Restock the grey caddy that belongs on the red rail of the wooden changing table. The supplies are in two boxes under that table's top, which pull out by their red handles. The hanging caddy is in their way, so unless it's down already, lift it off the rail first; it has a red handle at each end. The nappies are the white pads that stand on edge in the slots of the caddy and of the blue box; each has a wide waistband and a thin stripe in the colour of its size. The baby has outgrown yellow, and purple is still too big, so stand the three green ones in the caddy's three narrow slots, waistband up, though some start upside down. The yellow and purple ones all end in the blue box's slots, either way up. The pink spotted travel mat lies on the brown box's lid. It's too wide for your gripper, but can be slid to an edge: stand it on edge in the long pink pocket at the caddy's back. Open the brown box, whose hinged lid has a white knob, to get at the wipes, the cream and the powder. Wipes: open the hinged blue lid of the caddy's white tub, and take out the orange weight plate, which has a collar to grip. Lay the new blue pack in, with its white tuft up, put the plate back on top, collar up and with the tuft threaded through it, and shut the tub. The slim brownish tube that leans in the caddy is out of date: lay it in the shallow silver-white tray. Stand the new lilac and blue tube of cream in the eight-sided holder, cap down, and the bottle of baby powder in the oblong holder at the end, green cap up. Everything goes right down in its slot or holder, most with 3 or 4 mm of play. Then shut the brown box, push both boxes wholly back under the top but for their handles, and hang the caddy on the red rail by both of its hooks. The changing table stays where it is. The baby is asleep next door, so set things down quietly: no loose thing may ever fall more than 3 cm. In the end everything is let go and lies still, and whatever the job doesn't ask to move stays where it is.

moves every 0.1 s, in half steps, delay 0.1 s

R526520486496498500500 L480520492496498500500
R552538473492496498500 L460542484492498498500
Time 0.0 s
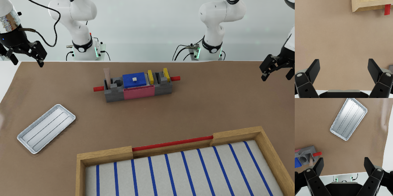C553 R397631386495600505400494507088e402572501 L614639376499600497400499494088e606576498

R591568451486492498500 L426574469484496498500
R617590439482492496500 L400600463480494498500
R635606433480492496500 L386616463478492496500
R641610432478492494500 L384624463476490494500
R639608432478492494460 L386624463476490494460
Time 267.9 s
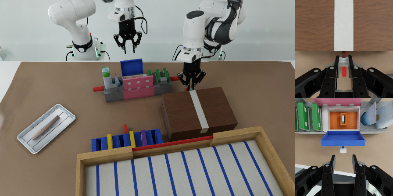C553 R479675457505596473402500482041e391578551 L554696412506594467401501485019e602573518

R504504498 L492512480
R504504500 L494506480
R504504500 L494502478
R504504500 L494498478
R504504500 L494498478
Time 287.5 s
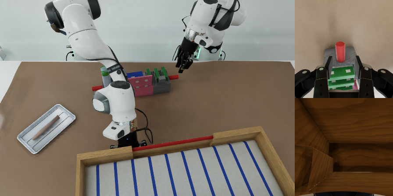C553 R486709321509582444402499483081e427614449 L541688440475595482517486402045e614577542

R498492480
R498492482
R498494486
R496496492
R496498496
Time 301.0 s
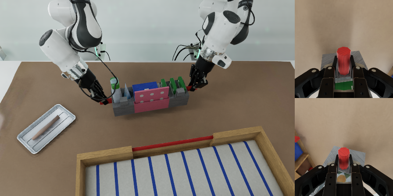C553 R457686386547587484481527594023e407573498 L553686405472595483518488402024e605573517

R545466384 L553468369498502494490
R547466385 L555468369498502494490
R547464387 L555470371498502494490
R547466385 L555472371498502494490
R545466386 L553474371498502494490
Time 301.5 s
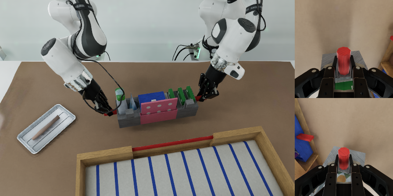C553 R465684368546587483482528594023e408578483 L561683387472594483517488402024e602575504

R541470398 L549476383498502494490
R535472406 L543480390498502494490
R529474416 L537482402
R525474426 L531484410
R521474436 L529484422
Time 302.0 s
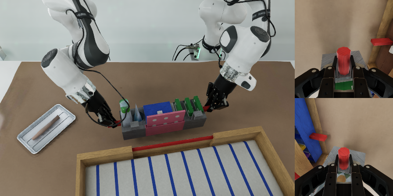C553 R469683356547587483482528594023e409584473 L565681374473595483517487402024e600577495

R519474444 L525486430
R517474452 L525486438
R514474458 L523486442
R514472460 L523486446
R514472462 L523486446
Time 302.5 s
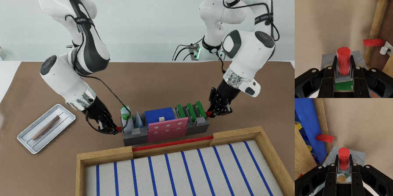C553 R471683349547587483482528594023e410588468 L567681367473595483517487402024e599579490

R514472462 L523486446
R514474464 L521488450
R512474470 L520488456
R510474476 L518488462
R510474480 L518488466
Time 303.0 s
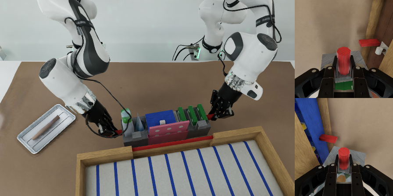C553 R471683346547587483482528594023e410589465 L567681364473595483517487402024e599580487

R510472482 L518488468
R510474484 L518488470
R506482488 L514492476
R502492494 L508498484
L504502494
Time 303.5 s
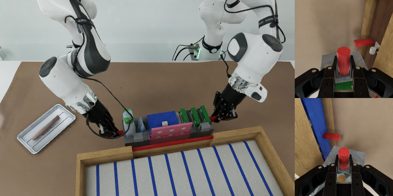C553 R473679343546587483483528595023e410590465 L569679361473595483515486402024e599580485

R496504502 L502504500
R496502502 L502504502
R496500502
R496498502
R496498502
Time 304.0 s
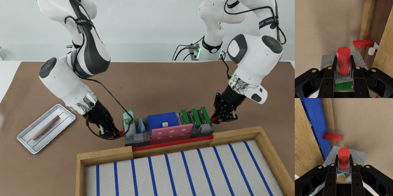C553 R473680343547587483484527595023e410590464 L569680360474595483515486402024e599581484

R496498502
R496498502
R496498502
R496498502
R496498502
R496498502
R496498502
R496498502
R496498502
R496498502
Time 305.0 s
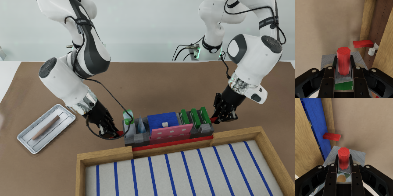C553 R473680343547587483484527595023e410590464 L569680360474595483515486402024e599581484

R498500492498500502490 L502500492
R500502482 L504502482
R500506472 L506504472
R502510464 L506506462
R504514456498502500490 L509510454498502500490
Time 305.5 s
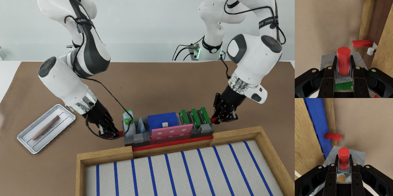C553 R473679342546587483483528595023e410591464 L569679359474595482516486402024e599581484

R507520452 L511514448
R506522460 L509516454
R506520468 L508514462
R504524476 L506518470
R504526482 L506520476
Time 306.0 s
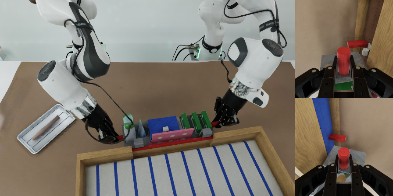C553 R473679338547587481484529594023e411593461 L569680355475595481517485403024e598583481

R504530484 L506524480
R504532484 L506528480
R504528484 L506524480
R504524484 L506520480
R504520484 L506514482
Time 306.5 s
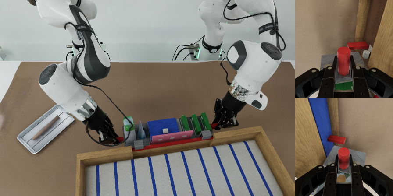C553 R473682338547587482484528595023e411594460 L569683355475595482517486403024e598583479

R504520484 L506516482
R504524486 L506518484
R504526486 L504518486
R502526488 L504518488
R502528488 L504518490
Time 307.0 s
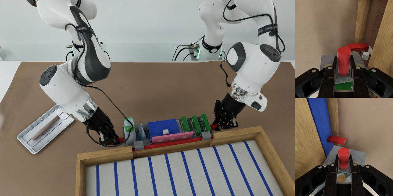C553 R473683338546587482484528595023e411595460 L570684354476595481517485403024e598584479

R502526490 L504518490
R502528492 L504518492
R502528492 L502518494
R502528494 L502516496
R502526494 L502514496
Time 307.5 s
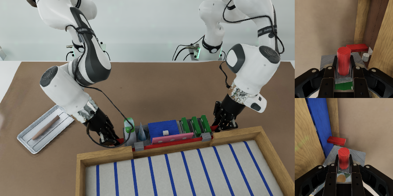C553 R473684338546587482484528595023e411595459 L570685353476595481517485403024e598584478

R502524494 L502512496
R502524494 L504512496
R502524494 L504512496
R502524494 L504510498
R502524494 L502506498
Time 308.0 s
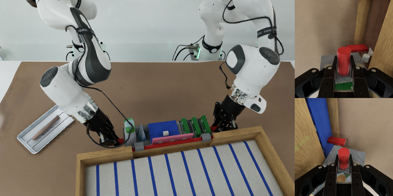C553 R473684337546587482484529594023e411595459 L570686353475595481517485403024e598585477

R502524494 L502506498
R502524494 L502506498
R502524494 L502506498
R502524494 L502506498
R502524494 L502506498
R502524494 L502506498
R502524494 L502506498
R502524494 L502506498
R502524494 L502506498
R502524498 L502504500
R500524500 L502504500500506500490
R500522502 L502504502500506500490
R500522504 L502504502500506500490
R500522504 L502504502500506500490
R500522504 L502504502
R500522504 L502504502
R500522504 L502504502
R500522504 L502504502
R500522504 L502502504
R500520504 L500502504
R500518506 L500502504
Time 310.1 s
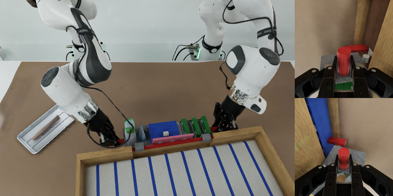C553 R474685337546587481484529594023e411595459 L570687353475595481517485403024e598585477

R498514506 L500502504
R498510506 L500504504
R498506506 L500504504
R498504506 L498504504
R498504504 L498504504
R498504504 L498504504
R498504504 L498504504
R498504504 L498504504
R498504504 L498504504
R498504504 L498504504
R498504504 L498504504
R498504504 L498504504
R498504504 L498504504
R498504504502498498523 L498504504502502500515
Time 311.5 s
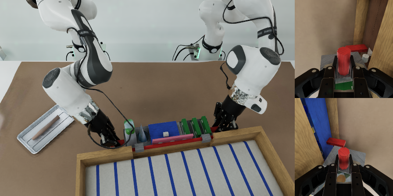C553 R474686337546587481485529594023e411595459 L570686353475595481516484403024e598585477

R498504504502498498523 L498504504502502500515
R498504504502498498523 L498504504502502500515
R500504506504498498513 L498504504502502500511
R512504510 L494506502
R520504514 L492508502
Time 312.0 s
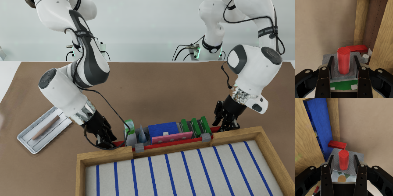C553 R471686337546587481485529594046e410595459 L571686353475595481515484402039e598584478

R520502510 L492508502
R518502506 L492508502
R512502502 L492508502
R506500500 L492508502
L492508502
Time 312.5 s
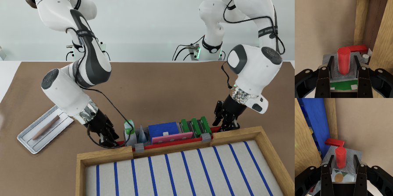C553 R473687338547587482483528594046e410595459 L571686353475595481515484402039e598584478

L492508502
R488480502 L498484506
R476458506 L506460512
R456424514 L516422518
R440394521 L526386526
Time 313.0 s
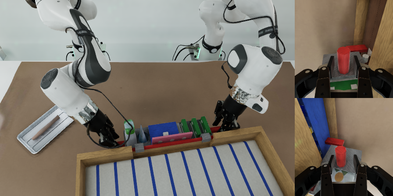C553 R472684338547586483484528595046e410594461 L571684353475595481515485402039e598584479

R430374527 L532362534
R428368533 L538352542
R434384535 L536368542
R442404535 L536388538
R460442528 L526430530
